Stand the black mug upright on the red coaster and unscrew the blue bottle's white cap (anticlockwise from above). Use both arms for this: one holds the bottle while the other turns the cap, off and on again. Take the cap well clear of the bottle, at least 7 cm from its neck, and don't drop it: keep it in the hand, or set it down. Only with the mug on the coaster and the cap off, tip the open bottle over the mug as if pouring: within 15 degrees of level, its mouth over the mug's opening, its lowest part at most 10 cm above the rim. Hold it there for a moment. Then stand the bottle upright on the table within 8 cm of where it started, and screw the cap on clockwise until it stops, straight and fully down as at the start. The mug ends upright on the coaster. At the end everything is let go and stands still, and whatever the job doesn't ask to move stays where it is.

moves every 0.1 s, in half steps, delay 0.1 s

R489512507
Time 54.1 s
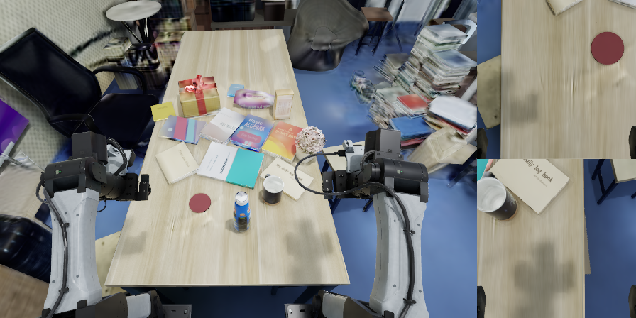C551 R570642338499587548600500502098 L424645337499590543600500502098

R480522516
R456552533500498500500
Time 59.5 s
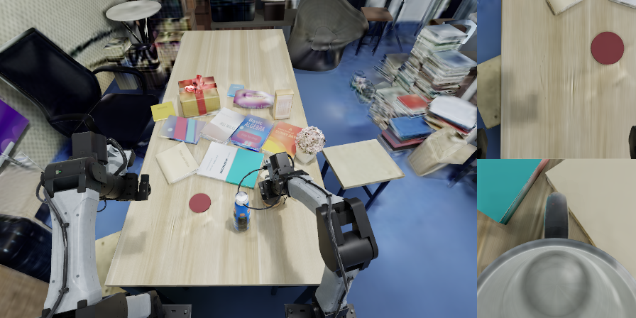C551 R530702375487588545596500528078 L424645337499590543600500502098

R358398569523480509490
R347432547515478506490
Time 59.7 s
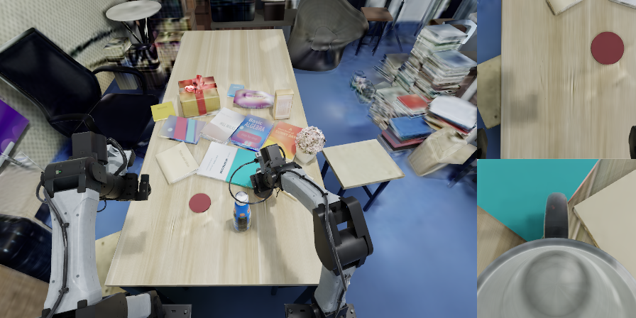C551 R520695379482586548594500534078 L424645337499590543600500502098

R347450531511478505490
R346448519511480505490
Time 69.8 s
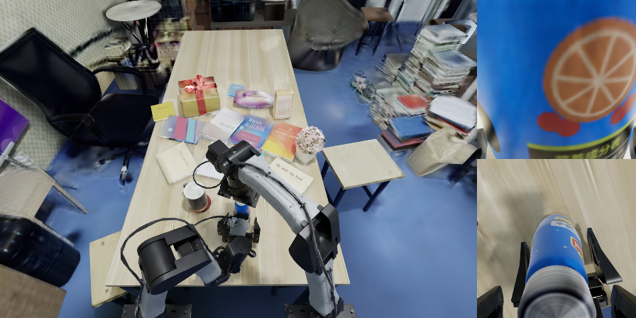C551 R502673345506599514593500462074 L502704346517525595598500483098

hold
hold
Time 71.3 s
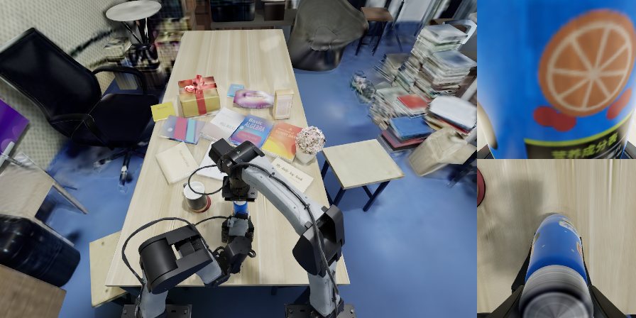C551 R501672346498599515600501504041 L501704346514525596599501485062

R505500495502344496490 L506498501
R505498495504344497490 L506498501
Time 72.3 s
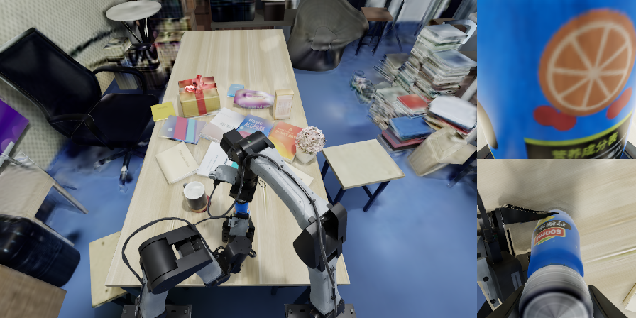C551 R502669346488599504528500596041 L501704347515525596599502484062

R499492496
R499492496
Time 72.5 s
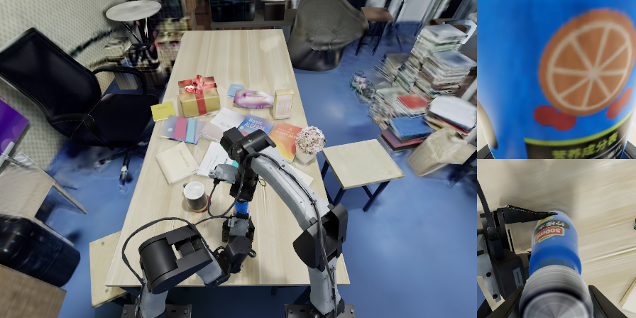C551 R502667346487599504527499596041 L501704347515525596599502484062

R499492496
R499492496
R498492498
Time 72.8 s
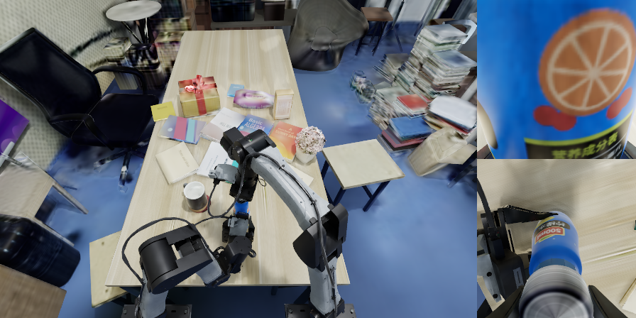C551 R502667346487599504527499596041 L501704347515525596599502484062

R498492498
R500494498
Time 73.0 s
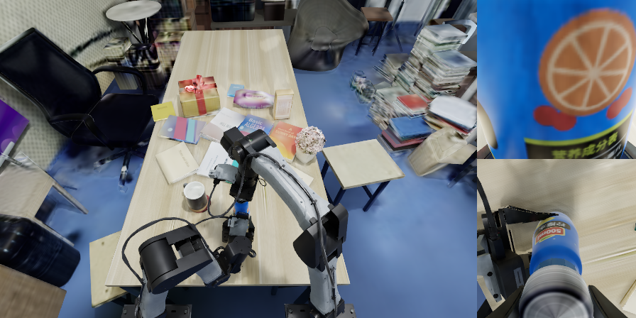C551 R501667346486599504526500596041 L501704347515525596599501484062

R499496496
R500496496
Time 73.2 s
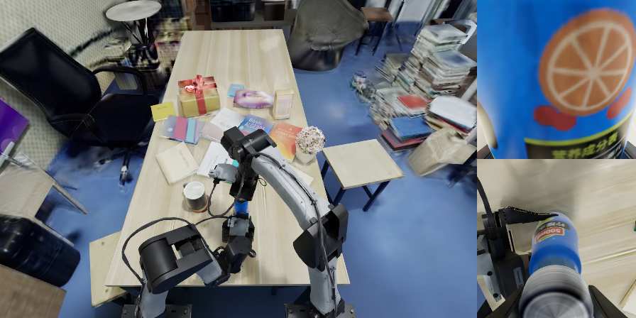C551 R501667346486599504526500596041 L501704347515525596599501484062

R500496496
R500496496
R500496498
R500496498
R500496498
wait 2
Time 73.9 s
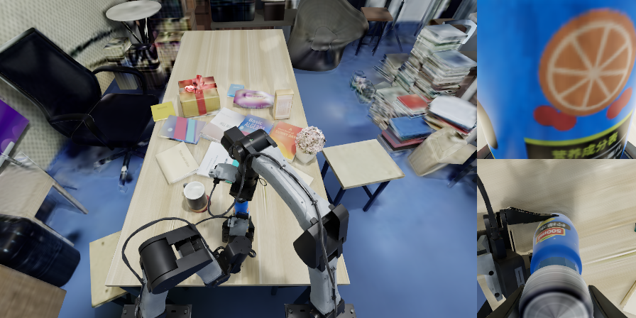C551 R501667346485599504526500596041 L501704347515525596599501484062

hold
hold
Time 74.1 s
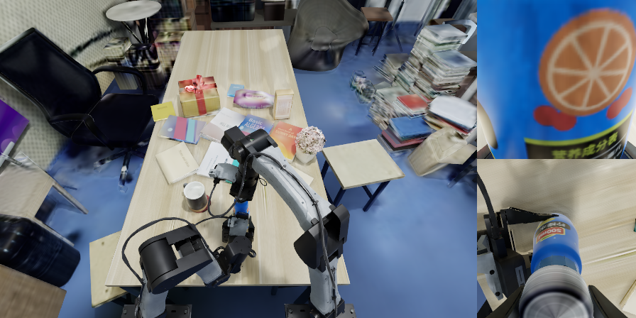C551 R501666345485599505526500596041 L501704347515525596599501484062

hold
R521488493502506502490
R542472487506512503490
R592466471509522505490 L502474502502500496490
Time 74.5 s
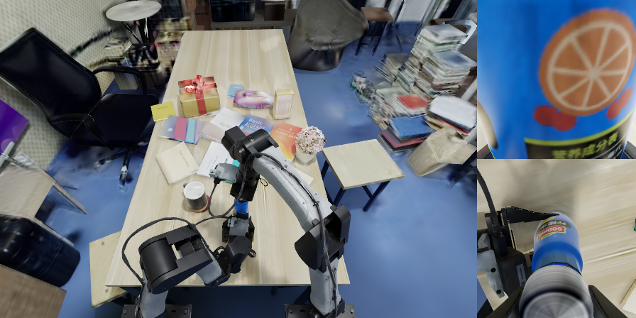C551 R503665345485599505527499596041 L501704347515525596599501484062

R631468464513530508490 L503450504503500492490
R644478459511528507490 L500414520505500472490
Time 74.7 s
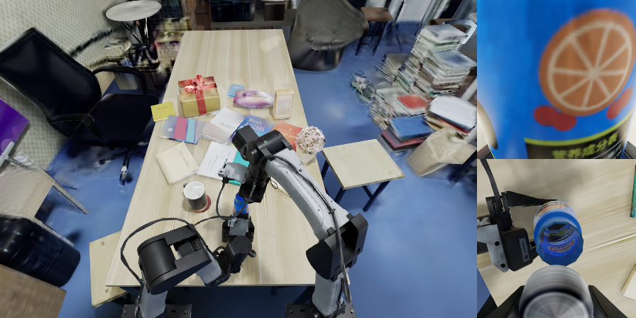C551 R511662342483598509533497594041 L501704346515526595599502484062

R634486462507522505490 L496384536508500451490
R592502475502510502490 L488394547502500434490
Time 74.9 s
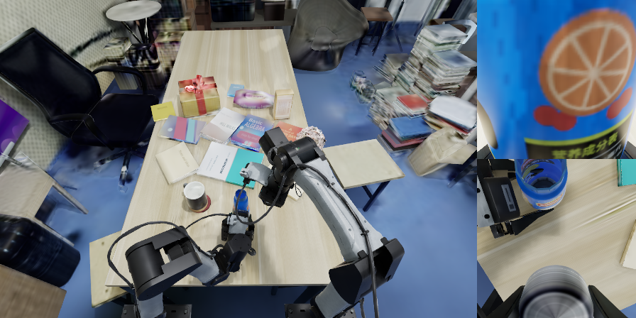C551 R522659339482597515541494591041 L501700346516525595599501483062

R558514485 L486416549497502425490
R525520493494496497490 L493438543494506421490
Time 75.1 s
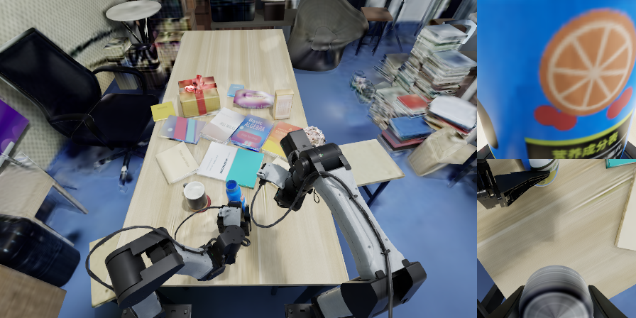C551 R533656336481596519547491588041 L498690351518521596597483485062

R508520497494496497490 L497448540492510416490
R502516498494496499490 L500452536493512414490
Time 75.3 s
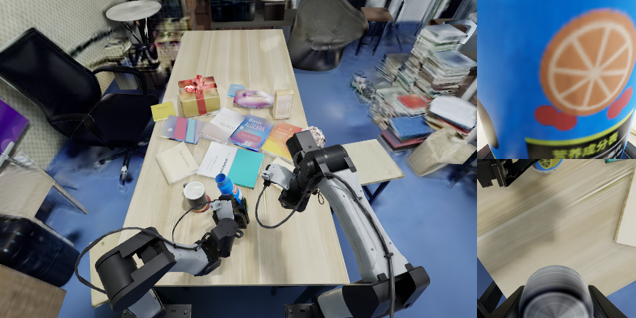C551 R534656335482596519546491588041 L496687355521519596593466486062

R502516498494498499490 L500450534493512412490
R502516498 L501458528491512414490
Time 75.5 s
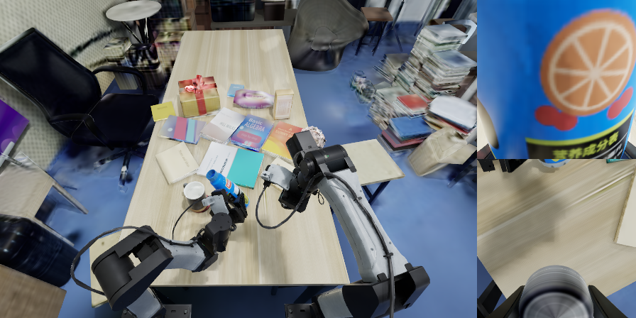C551 R534657335481596519545491589041 L495684358526517595584448487062

R502516498 L499466524489512414490
R502512500 L500474520488512416490
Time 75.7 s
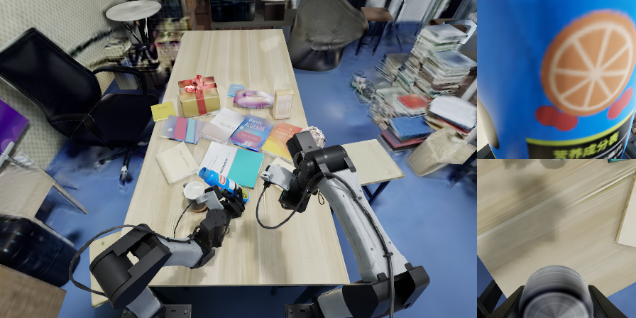C551 R535657335481597518545492589041 L494682360529513595572432488062

R500508502 L500488516484512417490
R500506502 L503508506481512423490
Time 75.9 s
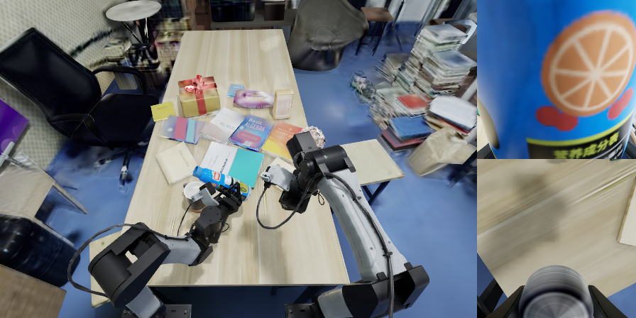C551 R535658335481597517545493589041 L493678362533507594555418487062

R500506502 L504524500477512427490
R500504502 L502532496478510437490
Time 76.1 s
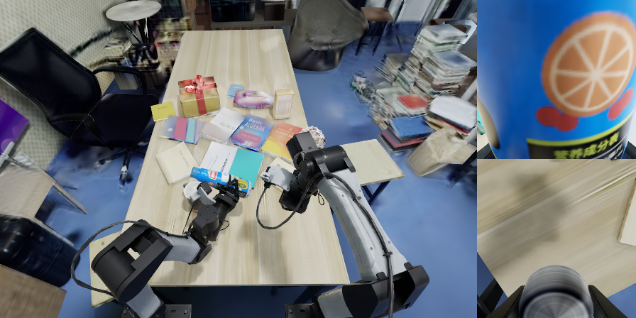C551 R535658335481597517545493589041 L494677363535503593537408489062

R500504502 L500536496478508447490
R500504502 L499536496481506461490
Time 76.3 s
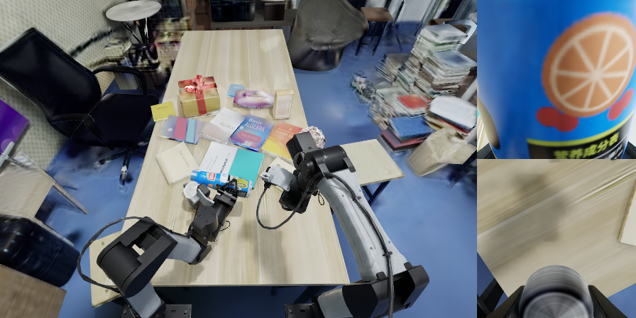C551 R535658335481597517545493589041 L494677363537501593525404491062

R500504502 L497534496483504474490
R500504502 L495526495490504485490
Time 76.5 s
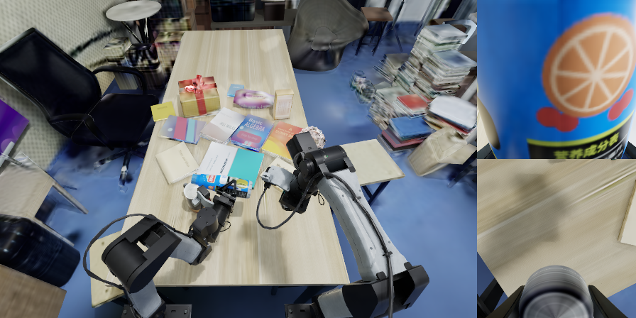C551 R535658335481597517545493589041 L495680363538501592513401496062

L494518497493502491490
L494518497495502495490
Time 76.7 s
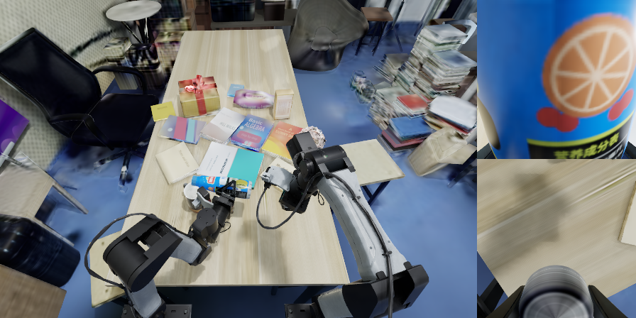C551 R535658335482597517545493589041 L495680363539502592509400498062

L494518497
L494518497
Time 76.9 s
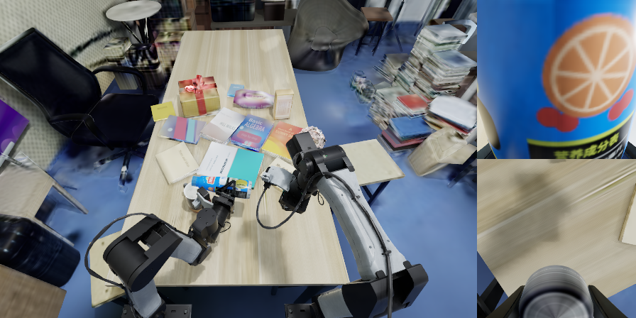C551 R535659335482597516545493589041 L494680363539502592508400499062

L496514498
L498508500
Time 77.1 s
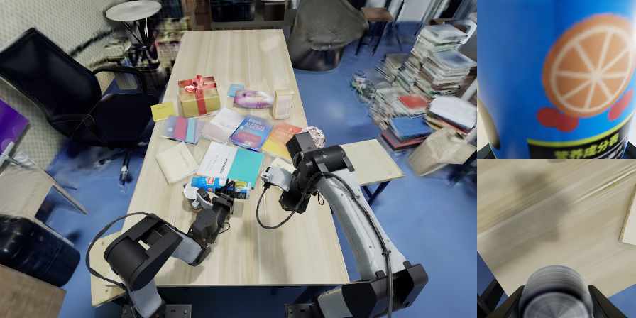C551 R535659335482597516545494589041 L494682363539503592507400500062

hold
hold
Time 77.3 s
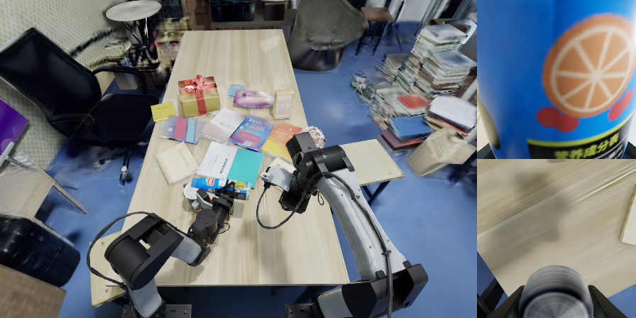C551 R535659335482597516545493589041 L494682363539503592507400500062

hold
hold
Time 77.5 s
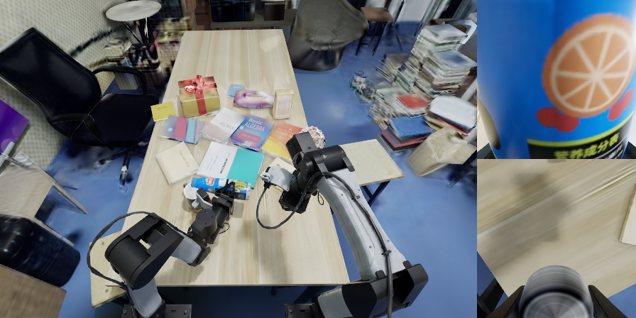C551 R535659335482597516545493589041 L494682363539503592507400500062

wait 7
L500500500503500510490
L500500500504500519490
L500502500507500541490
L500498500511500558490
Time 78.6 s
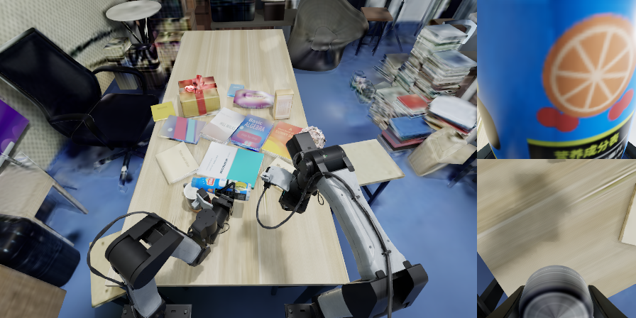C551 R535659335482597516545493589041 L494684363539506592513401501062

L502482496520500569490
L507464495527502572490
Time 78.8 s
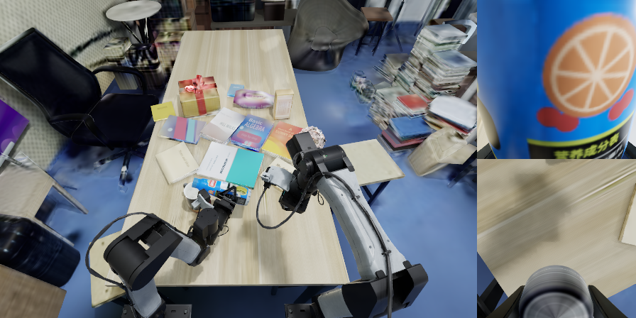C551 R535659335482597516545493589041 L493689362539515591529404503062

L511464489529502578490
L520468482528502580490
